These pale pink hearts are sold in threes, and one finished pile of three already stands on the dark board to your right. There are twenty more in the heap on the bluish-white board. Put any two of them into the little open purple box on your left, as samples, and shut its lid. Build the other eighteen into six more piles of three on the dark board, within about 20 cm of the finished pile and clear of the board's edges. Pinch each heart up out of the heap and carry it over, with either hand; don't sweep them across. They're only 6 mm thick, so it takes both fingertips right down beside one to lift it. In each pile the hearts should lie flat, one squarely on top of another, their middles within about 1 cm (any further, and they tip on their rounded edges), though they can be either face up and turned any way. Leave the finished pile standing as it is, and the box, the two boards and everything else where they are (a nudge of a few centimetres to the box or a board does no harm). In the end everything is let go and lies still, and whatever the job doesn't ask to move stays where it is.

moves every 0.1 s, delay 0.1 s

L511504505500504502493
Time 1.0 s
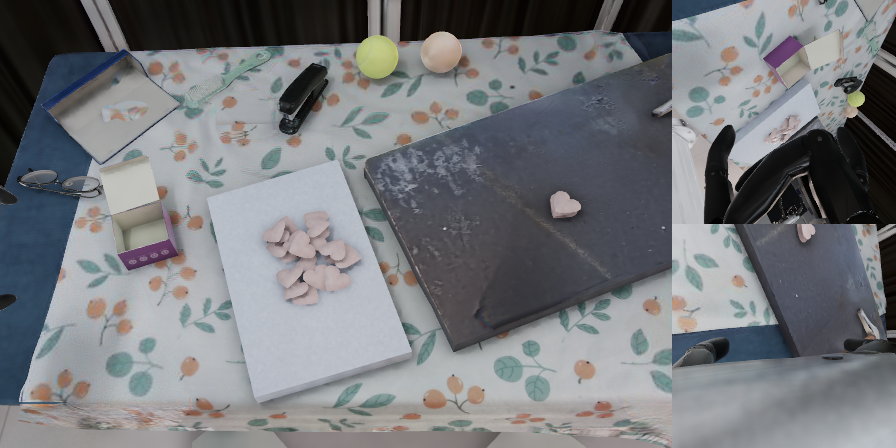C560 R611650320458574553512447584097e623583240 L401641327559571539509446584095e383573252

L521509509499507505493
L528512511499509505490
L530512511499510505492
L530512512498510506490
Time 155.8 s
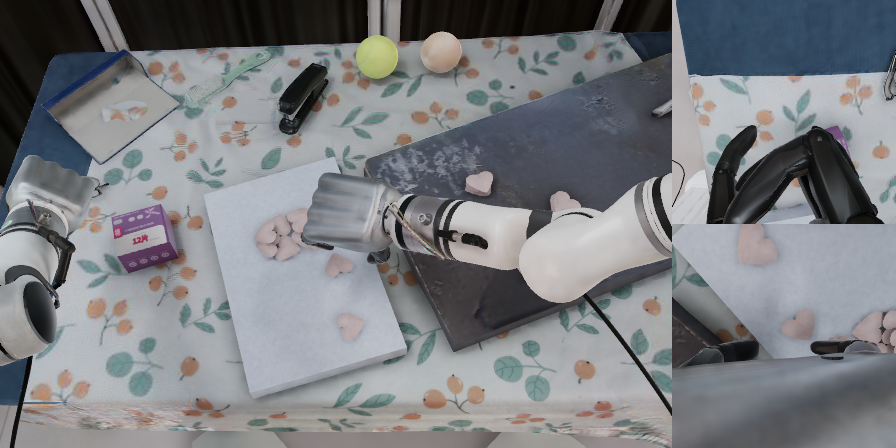C560 R492670339497600495406499534045e573576304 L404660341489599487506513599053e424555305

R494506500
R494506499
R494506499500499499500
R494506499
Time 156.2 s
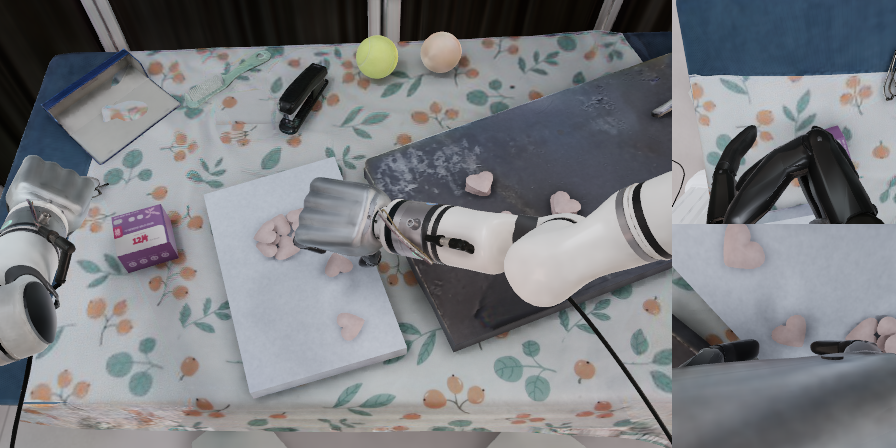C560 R490672339497600495406499533045e570578304 L404660341489599487506513599053e424555305

R496503499
R498502498
hold
hold
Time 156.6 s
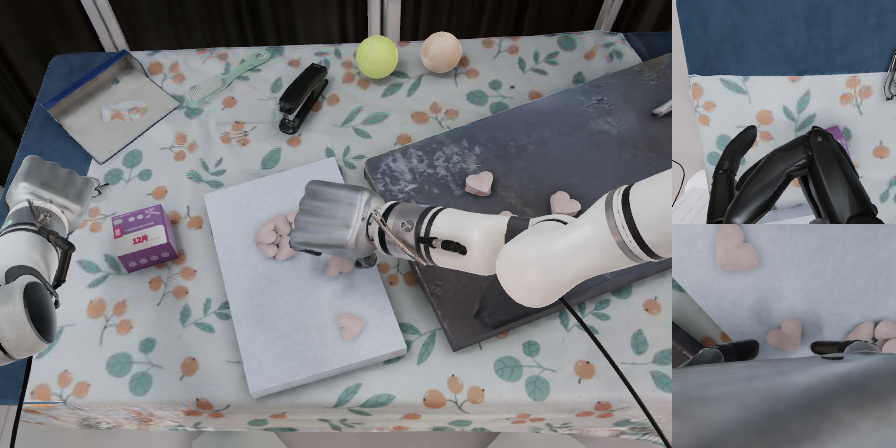C560 R488673338498600495406500533045e569579304 L404660341489599487506513599053e424555305

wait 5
R500505500
R500510500
R500510499
R501508499
R501505499500500500485
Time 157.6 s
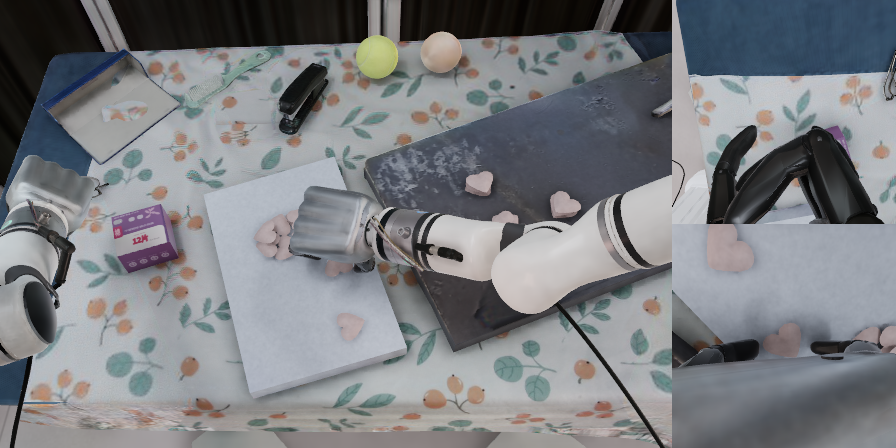C560 R488676339498600496405500533045e568582304 L404660341489599487506513599053e424555305

R500504499500500500485
R500502500500500500482
R501501500500500500488
R501501500500500500490
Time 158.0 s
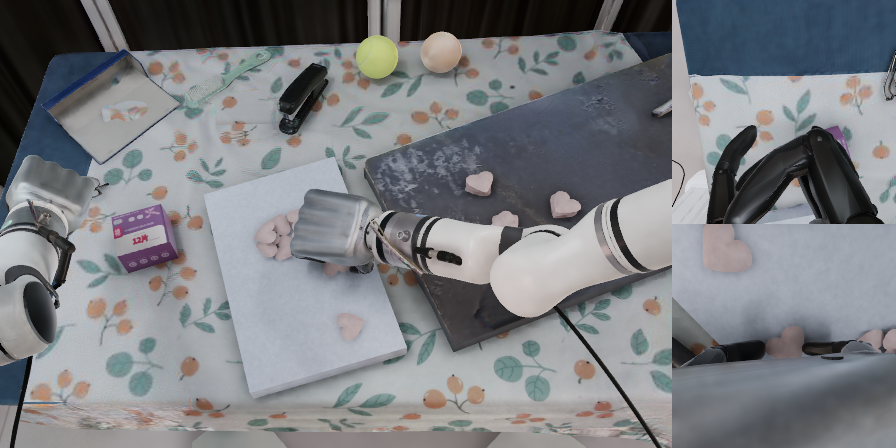C560 R488678339498600496405500533031e568583304 L404660341489599487506513599053e424555305

R501500500500500500491
R501500499500500500491
R501497499
R501493500
R500482502
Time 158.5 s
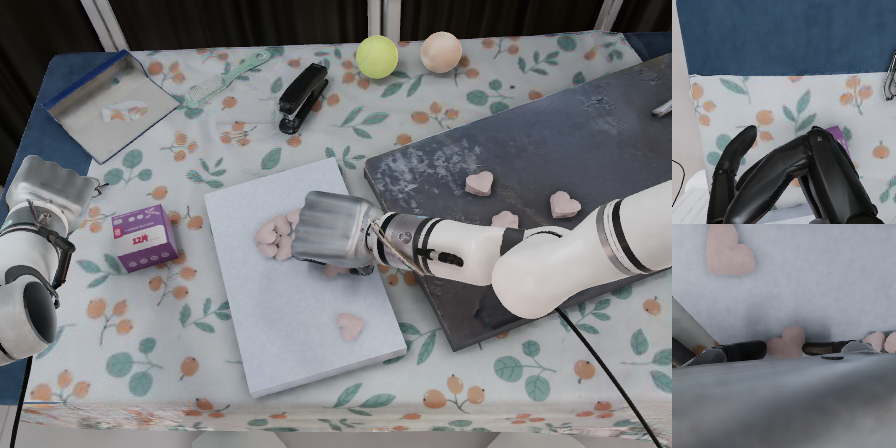C560 R488677338498600495405500533031e568582304 L404660341489599487506513599053e424555305

R499474502
R499482503
R500494502
hold
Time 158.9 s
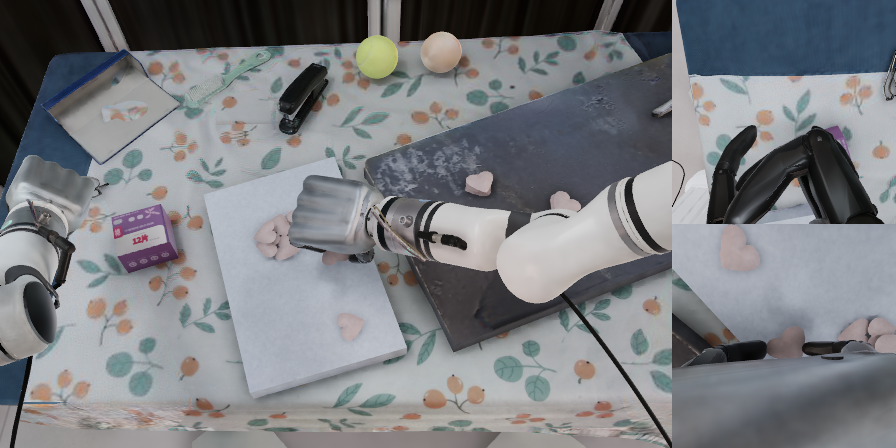C560 R488671339498600496406500533031e569576304 L404660341489599487506513599053e424555305

hold
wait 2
R513496500
R525493499
R534494501
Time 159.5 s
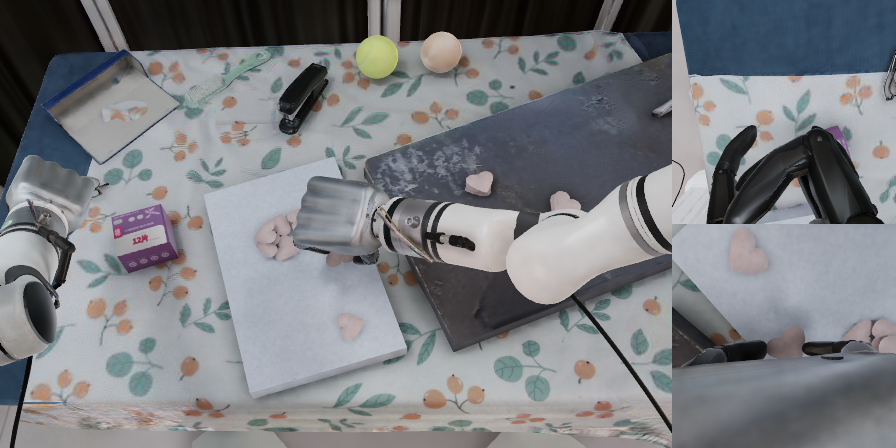C560 R491669338498600496405499532030e572575304 L404660341489599487506513599053e424555305

R535496500
R536498500501500499490
R535499500
R535500499502500500490
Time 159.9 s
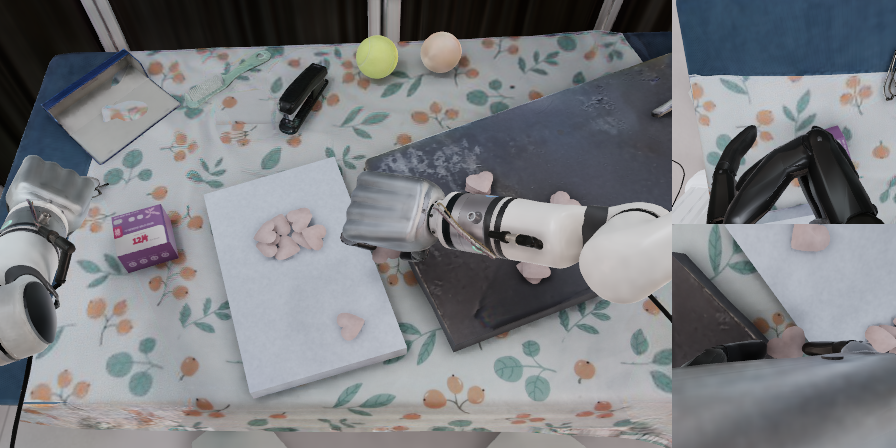C560 R506668337498600496406500533030e585573300 L404660341489599487506513599053e424555305

R536500499
R535500499
R536500500
R536500500
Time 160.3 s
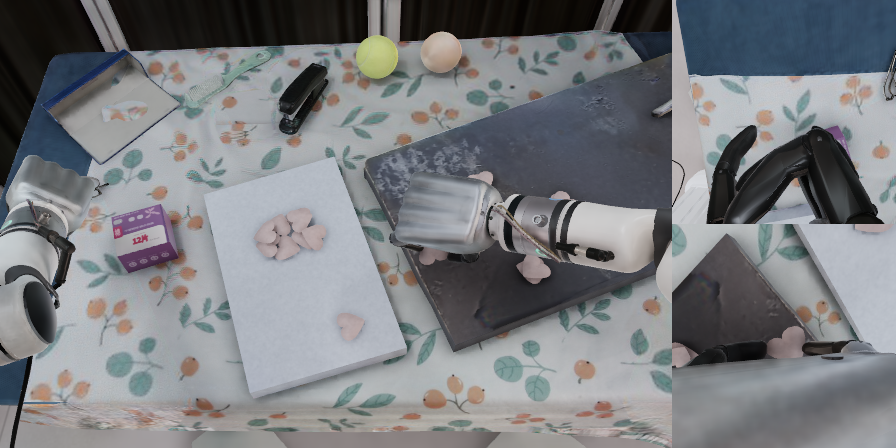C560 R520668336498600497406499533030e596572294 L404660341489599487506513599053e424555305

R537500500503499499490
R536500500503499499490
R536501499
R533502500
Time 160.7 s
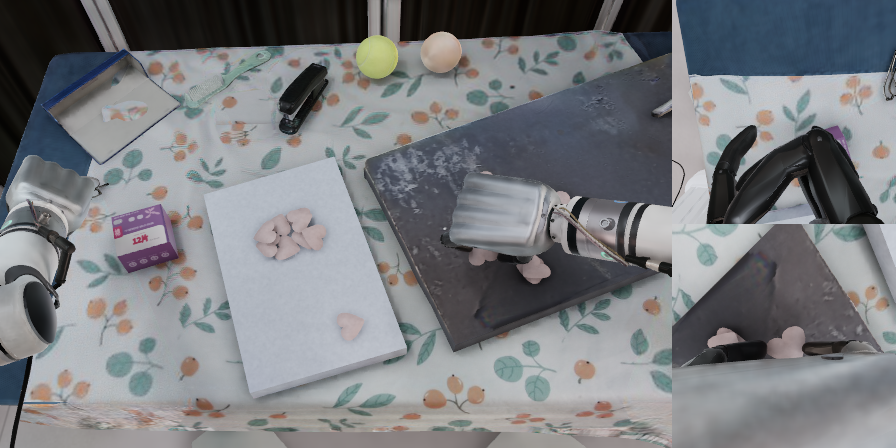C560 R534668335498600498406499533030e601569290 L404660341489599487506513599053e424555305

R528503499
R522503499
R516506499
R512508499
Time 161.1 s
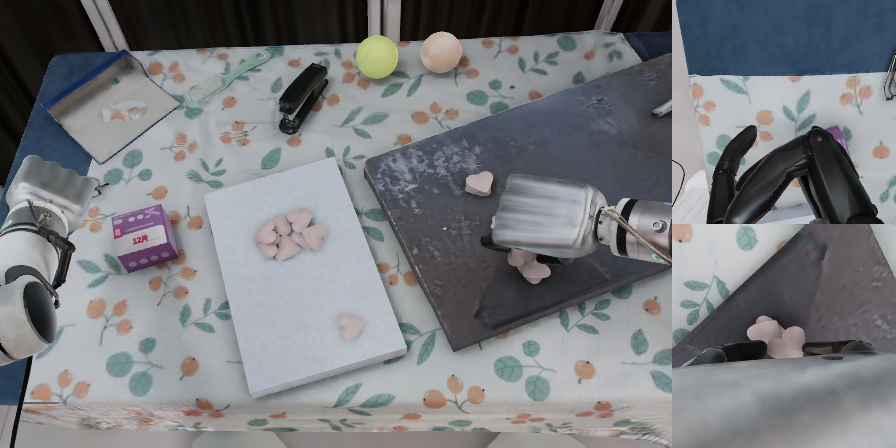C560 R545669335498600499405499533030e604568288 L404660341489599487506513599053e424555305

R508508498
R506507498
R505505499
R503506498
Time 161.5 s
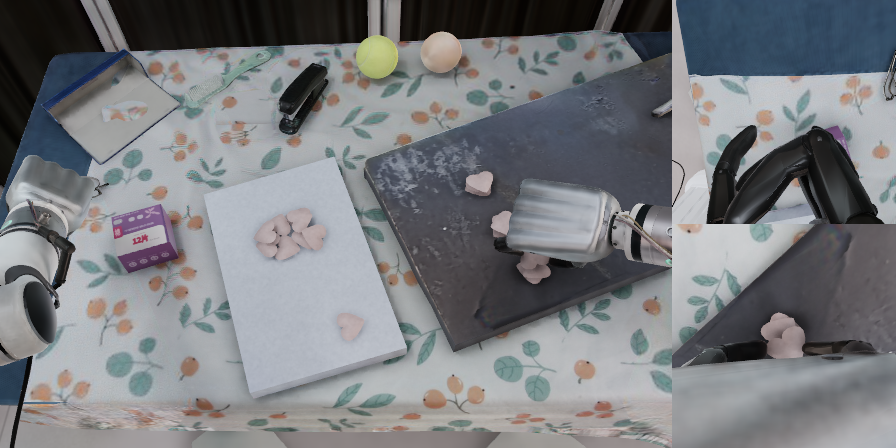C560 R549671335499600499405499533030e604570287 L404660341489599487506513599053e424555305

R502507499
R502508498
R501505499500500501514
R500503499500500501506
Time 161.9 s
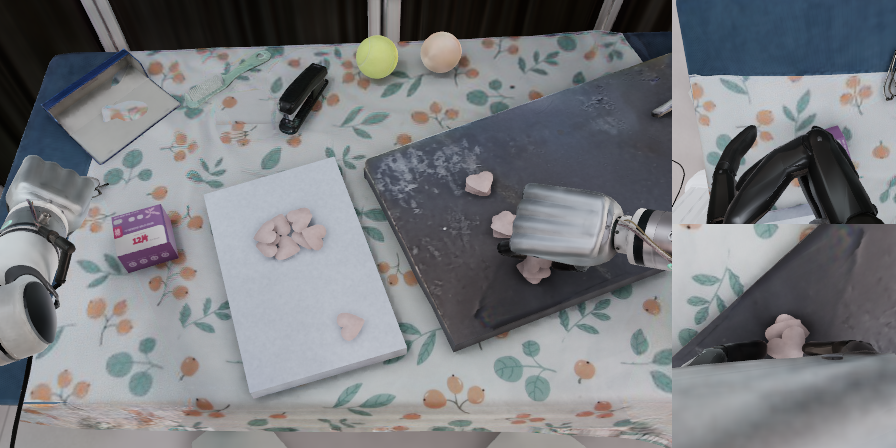C560 R550674335498600500405499533030e604572287 L404660341489599487506513599053e424555305

hold
hold
hold
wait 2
R500499499500500500523
